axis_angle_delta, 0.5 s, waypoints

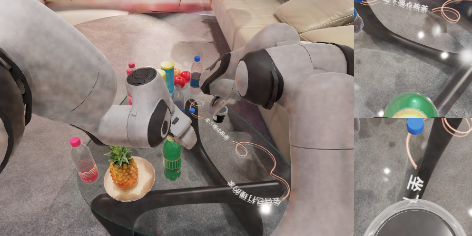R 695 -241 103, 13 13 -98, 72 -70 0, 68. L 417 -8 231, 24 -23 -94, -71 -70 -1, 30. Camera -93 9 760, 75 -5 -66, -7 -100 0

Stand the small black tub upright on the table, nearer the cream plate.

right position: -0.6 -0.3 1.1; rotation: -0.53 0.38 -0.76 1.1; gripper: 6.2
left position: -0.4 0.3 -1.0; rotation: -0.77 -0.13 0.63 0.8; gripper: 2.5
